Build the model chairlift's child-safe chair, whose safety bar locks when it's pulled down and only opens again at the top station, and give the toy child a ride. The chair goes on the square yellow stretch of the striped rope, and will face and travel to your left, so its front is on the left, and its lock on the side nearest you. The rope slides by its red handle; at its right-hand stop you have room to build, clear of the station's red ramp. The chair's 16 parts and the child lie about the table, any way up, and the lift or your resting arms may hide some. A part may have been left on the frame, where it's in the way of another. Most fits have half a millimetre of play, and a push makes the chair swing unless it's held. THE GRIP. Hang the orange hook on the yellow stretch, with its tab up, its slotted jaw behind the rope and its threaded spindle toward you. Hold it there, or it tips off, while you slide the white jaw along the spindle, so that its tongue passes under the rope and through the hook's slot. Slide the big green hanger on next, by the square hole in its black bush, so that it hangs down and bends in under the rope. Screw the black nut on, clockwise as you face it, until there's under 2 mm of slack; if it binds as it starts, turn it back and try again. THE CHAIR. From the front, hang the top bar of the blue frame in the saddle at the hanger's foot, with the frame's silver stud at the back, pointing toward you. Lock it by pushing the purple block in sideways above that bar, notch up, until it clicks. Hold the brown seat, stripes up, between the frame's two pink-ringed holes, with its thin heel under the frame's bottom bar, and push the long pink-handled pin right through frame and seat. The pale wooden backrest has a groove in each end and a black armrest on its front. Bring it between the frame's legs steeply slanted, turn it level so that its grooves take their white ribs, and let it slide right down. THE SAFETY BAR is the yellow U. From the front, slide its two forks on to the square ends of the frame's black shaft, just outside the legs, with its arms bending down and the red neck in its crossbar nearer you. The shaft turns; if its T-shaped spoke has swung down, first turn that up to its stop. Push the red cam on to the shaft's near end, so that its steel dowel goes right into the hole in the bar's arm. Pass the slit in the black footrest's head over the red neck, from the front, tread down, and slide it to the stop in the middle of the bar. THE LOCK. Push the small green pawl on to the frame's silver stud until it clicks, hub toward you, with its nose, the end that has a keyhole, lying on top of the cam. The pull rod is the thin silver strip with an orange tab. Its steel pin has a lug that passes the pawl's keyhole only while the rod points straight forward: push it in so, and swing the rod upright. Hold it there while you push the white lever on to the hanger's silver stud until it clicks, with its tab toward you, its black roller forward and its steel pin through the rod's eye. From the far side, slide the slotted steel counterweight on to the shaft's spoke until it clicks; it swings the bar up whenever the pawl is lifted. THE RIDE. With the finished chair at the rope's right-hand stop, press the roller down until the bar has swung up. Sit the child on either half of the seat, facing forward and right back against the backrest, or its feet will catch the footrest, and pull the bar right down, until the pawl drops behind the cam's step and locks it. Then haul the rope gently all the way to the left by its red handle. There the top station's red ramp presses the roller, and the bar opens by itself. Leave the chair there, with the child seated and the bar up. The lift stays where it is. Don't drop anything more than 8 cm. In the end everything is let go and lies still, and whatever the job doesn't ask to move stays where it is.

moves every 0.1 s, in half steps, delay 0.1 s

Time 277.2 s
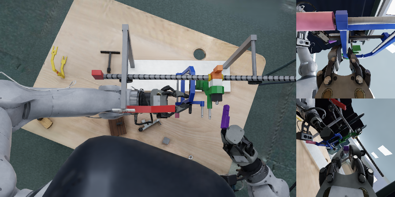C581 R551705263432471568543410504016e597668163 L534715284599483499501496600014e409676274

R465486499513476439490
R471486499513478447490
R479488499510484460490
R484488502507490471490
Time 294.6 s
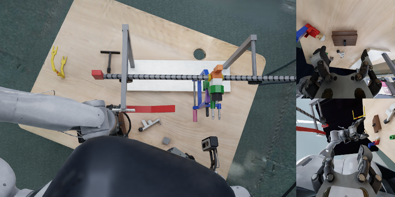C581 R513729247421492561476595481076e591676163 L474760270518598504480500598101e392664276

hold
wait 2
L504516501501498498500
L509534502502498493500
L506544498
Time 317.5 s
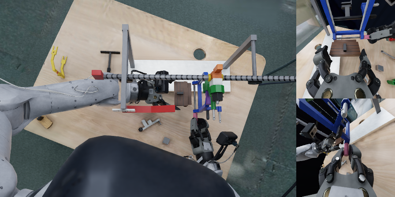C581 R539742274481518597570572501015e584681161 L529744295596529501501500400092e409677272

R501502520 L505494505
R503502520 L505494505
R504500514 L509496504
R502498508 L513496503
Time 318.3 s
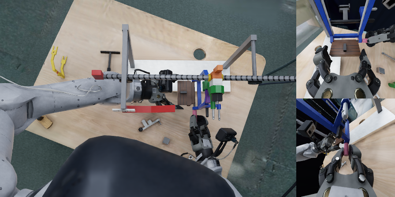C581 R539743277481518596570571500015e583682162 L532743296596529501501500400092e411678273

R503498505 L503498503
R503498505 L501498504
R503496505 L501498504
R501498504
R501498504
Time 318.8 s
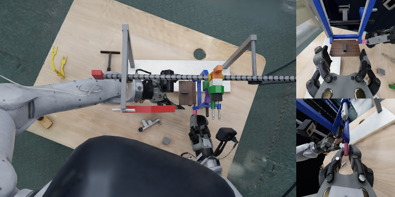C581 R539743277481519596570571500015e583682162 L533743296596529501501500400092e411678273

R501496504
R503496503
R503496503
R501496504
R501496504
R501496504
R502496501
R502496501
R502498499504502499490
R501498496506502498490
R498496492501502502490
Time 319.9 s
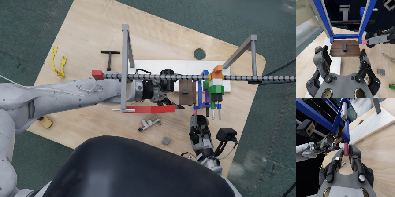C581 R540743277482517597571571500015e583682162 L533743296596529501501500400092e411678273

R496496491495504503490
R499496488494498502490
R503496487498492499490
R505500486504496499490
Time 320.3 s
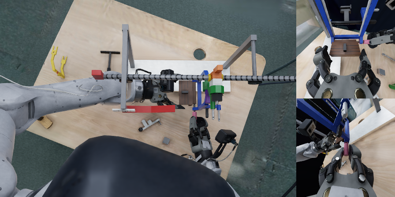C581 R539743275481520596570571499015e584682161 L533743296596529501501500400092e411678273

R501500487509502502490
R496500486
R497498488498500501490
R498496494
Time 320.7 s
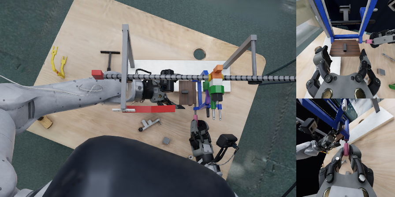C581 R539743272481518597570572500015e584681160 L533743296596528501501500400092e411678273

R501496496
R502498499
hold
hold
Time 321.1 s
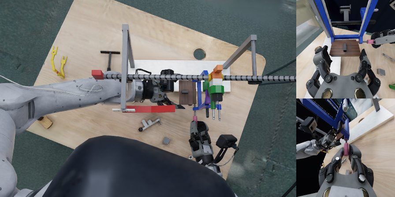C581 R539743272481519596570571500015e585680159 L533743296596528501501500400092e411678273

R500498484
R500498467
R499498457 L501500502
R499498455
R499500455
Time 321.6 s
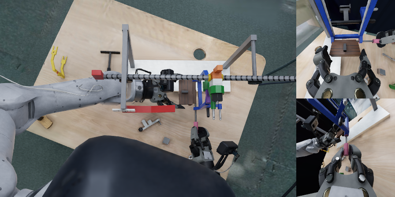C581 R540743265482519597570571500015e586678157 L533743296596529501501500400092e411678273

R497498457 L501500502
R497498474 L501500502
R496498476
R497498474
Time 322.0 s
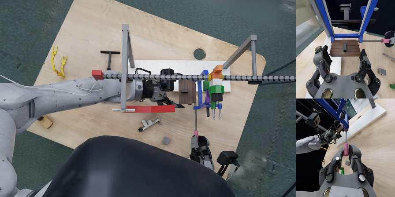C581 R540743259482519596570571500015e587675154 L533743297596529501501500400092e412678273

R497498472
R498498484
R498498486
R498496486
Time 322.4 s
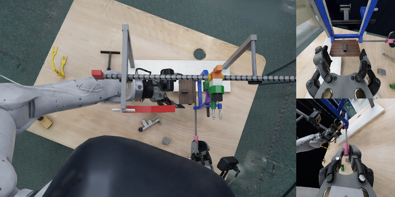C581 R540743255482519596570571500015e587674153 L533743297596529501501500400092e412678273

R498496484
R496498486
R496498486 L501500502
R498496486
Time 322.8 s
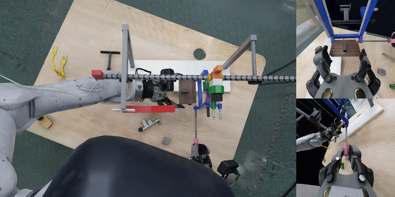C581 R539743252481519596570571500015e588673152 L533743297596529501501500400092e412678273

R497496490
R497496497
R498496499
R498496501
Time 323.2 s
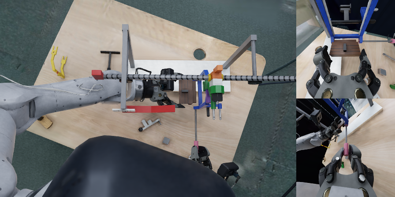C581 R539743251481519596570571500015e588672151 L533743297596529501501500400092e412678273

hold
R498496501
R498496501
R498496501
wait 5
L499502496
L498506494500498500490
L499508490
L498510486501498502490
L501506487
L499504490
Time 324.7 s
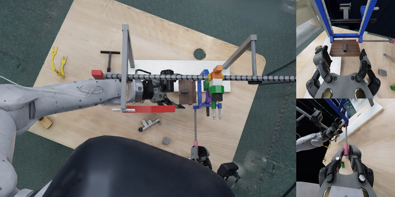C581 R539743251481519596570571500015e588672151 L533744296596529503503501400092e411678272

L498504494
L498504494
L498504494
L497504497
L497504497
L499504496
L499504496
L497504497
L499504496
L499504496
L499504496
L495502497
L491502496501500504490
L491502498
L497500497
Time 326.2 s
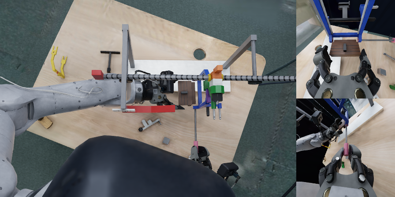C581 R539743251481519596570571500015e588672151 L532744296595530503503501400092e411678272

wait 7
L502500501
L504500501
L506500500
L507500502
L507500502
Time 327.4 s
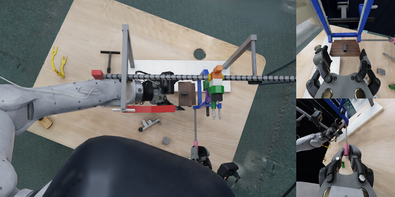C581 R539743251481519596570571500015e588672151 L533744295595530503503501400092e411678272

L507500502
L507498502
L507498504
L507498504
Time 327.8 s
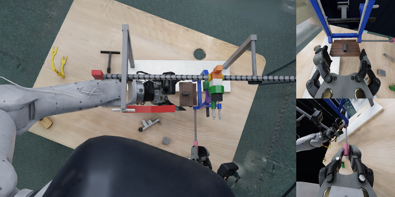C581 R539743251481519596570571500015e588672151 L534744295595531503503501400092e412679272

L507498504
L509498504
L511498503
L509498504
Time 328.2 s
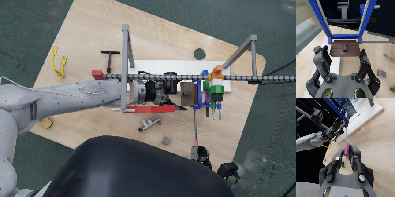C581 R539743251481519596570571500015e588672151 L535744295595531503503501400092e413679272

L505498505
L502498506
L501498504
L501498504
L501498504
L501498504
L501498504
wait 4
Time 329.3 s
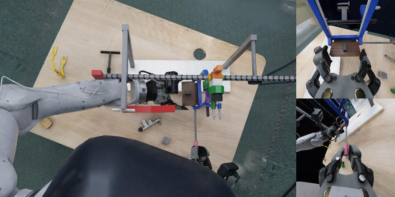C581 R539743251481519596570571500015e588672151 L536744295595531503503501400092e413679272

L504498499
L508496498
L508496498502498499490
L508494498
L507496496
L503498497
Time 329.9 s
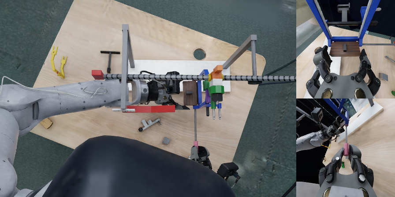C581 R539743251481519596570571500015e588672152 L537743295595530504504502400092e414679272

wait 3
R501500502
R502500506
R503500510499498498490
R503500512
R503500512
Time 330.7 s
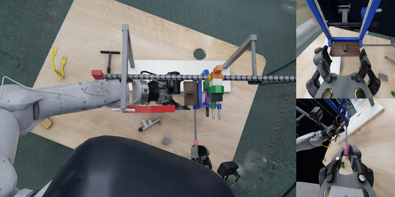C581 R539743252480519596570571501015e588672152 L537743296595530504504502400092e414679272

R503500512499498498490
R502500508
R503500503 L501502496
R502500501 L501502496
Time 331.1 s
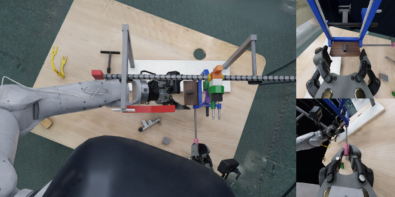C581 R539743253479519596571571501015e588672152 L537743296595530505504502400092e414679272

R501500502 L501502496
R501500502
R501500502
R502500501
R502500501
R501502502504500499490 L499500498
R501504502 L499498498
R499498502501502502490 L501500498
R497492503495504503490 L501502498
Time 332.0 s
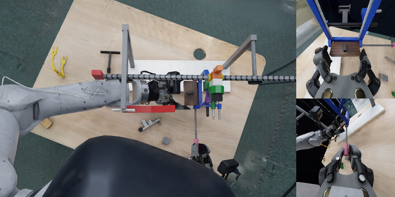C581 R540744253480518596571570502015e588673152 L537743296595530505504502400092e414679272

R501494502496500501490
R506496500499494498490 L499504498
R504502501504496499490 L498502499
R499506502507502502490 L496500499
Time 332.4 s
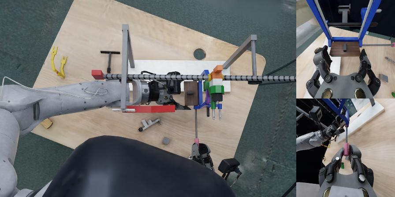C581 R540743253478520596571570502015e589672152 L537743295595530505504502400092e414679272

R497502503502504501490 L498500501
R499496502
R501496502
hold
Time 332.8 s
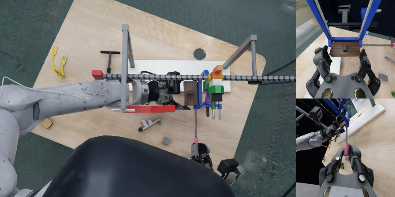C581 R539743253479519596571571501015e588673153 L537743295595530505504502400092e414679272

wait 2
R502498506 L500500500
R501498512 L502500499501504502490
R502498514
R500498516
R500500516
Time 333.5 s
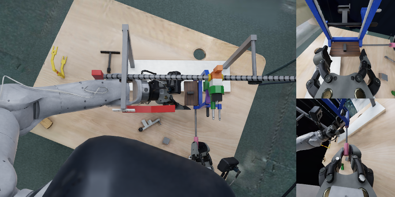C581 R539743255479519596571571501015e588673153 L537743296595531503503502400092e414679272

R500500516
R501500510
R502498506
R501500504
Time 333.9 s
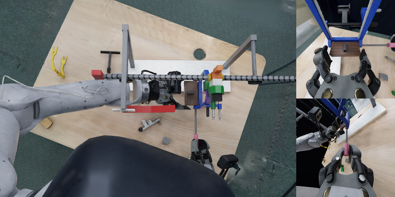C581 R539743256480518596571571501015e588674154 L537743296595531503502502400092e414679273

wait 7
R502498516
R502498532
R501498543
R502494547 L502500491
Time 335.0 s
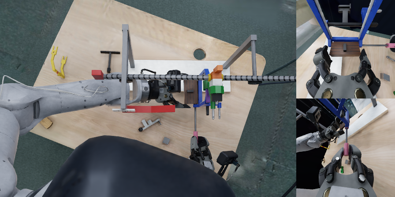C581 R539744260479520596571571501015e587676155 L537743298595531505504504400092e414678273

R503490551 L504500482498506499490
R505486552 L507502471496508499490
R505484544 L507502463494508500490
R505480544 L509502456494508500490
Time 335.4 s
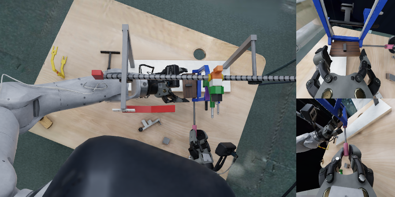C581 R538746265478522595571571500015e586678158 L536743303595531508507506400092e414678273

R506476546506502500490 L512502451493510498490
R506474546506502500490 L513502447493510498490
R508472546508504500490 L514504443491512498490
R509472541509504502490 L515504440491512498490
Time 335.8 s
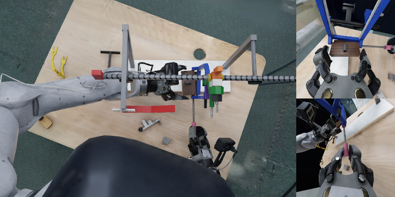C581 R538747268478523595571570500015e585679159 L535742305595531510508507401092e414678274

R508470539509504502490 L514506436491512498490
R509468541509504502490 L514506434491512498490
R509468543509504502490 L514506434491514498490
R509466543511504501490 L514508434490514501490
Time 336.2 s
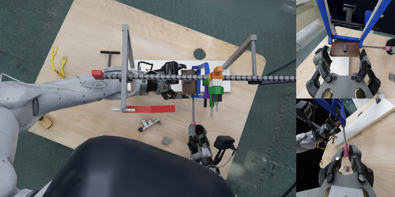C581 R538748269477524594571570499016e585680160 L535742306595531510509507401092e414678274

R512466544511504501490 L513508432490514501490
R512466544511504501490 L513508432492514500490
R513466540511504501490 L513508432491514498490
R512466536511506501490 L513508432491514498490
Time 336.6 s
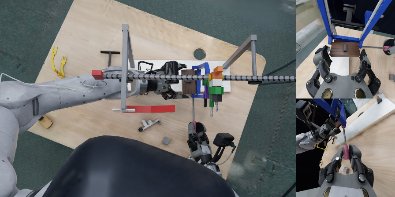C581 R538748271477523594571570500016e585681161 L535742305595531510508507401092e414678274

R512468532509506502490 L513508432491512498490
R508482514 L506506474
R502490506
R501490504
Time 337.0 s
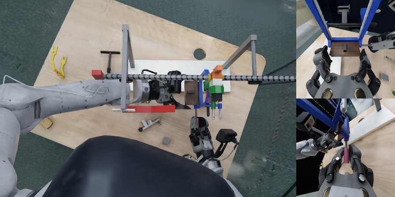C581 R539744275480520596571571500014e584681162 L538743296595530503502503400092e415679273

R499490504
R499490504
R501490504
R501490504
R501490504
R501490504
R501490504
R499492504
R499492504
R499492504
R499494504
R499494504
R499494504
R499494504
R499494504 L498502499
R499494504 L498502499
R499494502 L498504499
R501494502 L498504499
R501496502 L498504499
R501496502 L498504499
R501496502 L498504499
R501496502 L498504499
R501496502 L498504499
R501496502 L498504499
R501496502 L498504499
L498504499
L498504499
L498504499
R500498500500500500514 L498504499
R500500500500500500511 L498504499
R501502489500500500508 L498504499
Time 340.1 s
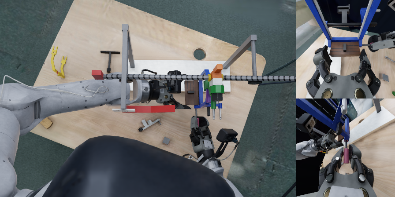C581 R540741277480517597570571502024e585681162 L538743295595530502501502400092e415679273

R497516474
R496518468494498500500
R493520473494498500500 L500500506
R493522473494496500500 L500498506
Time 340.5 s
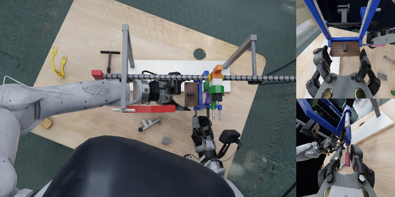C581 R541740275481516597570571502025e585680161 L538743295595530502501502400092e415679272

R492522469493496498500 L500498506
R493522465491498498500 L500498506
R493524465492498500500 L500498506
R490526471492496500500 L500498508
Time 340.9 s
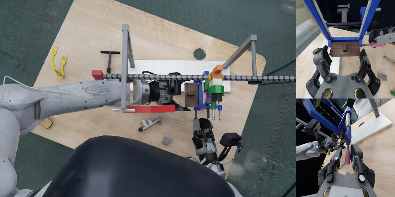C581 R542740273481516597570571502025e586679160 L538743294595530501501502400092e415679272

R490526478491496498500 L498498509
R491526480491496498500 L498498509
R491526480491498498500 L498498509
R491528480491498498500 L498498509
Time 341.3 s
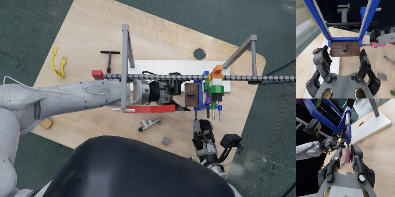C581 R542739273481516597570571502025e586679159 L538743294595530501501502400092e415679272

R491528480492498500500 L500498508
R491526480492496500500 L500498506
R491526480492496500500 L500498506
R491528480491498498500 L500498506
